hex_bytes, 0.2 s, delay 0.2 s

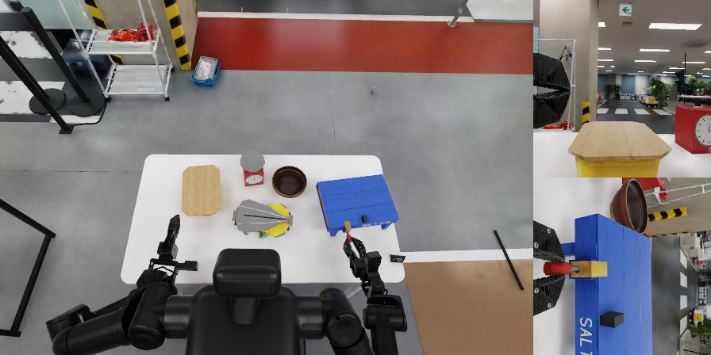R 372 1260 424, -14 43 89, 99 0 15, 15. L -336 1212 500, 10 0 99, 1 100 0, 0. Camera 1374, 2 87 49, 100 -2 0

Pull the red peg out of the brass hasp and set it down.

7DD7FD7AF800800800FFF800800800800800800FFF
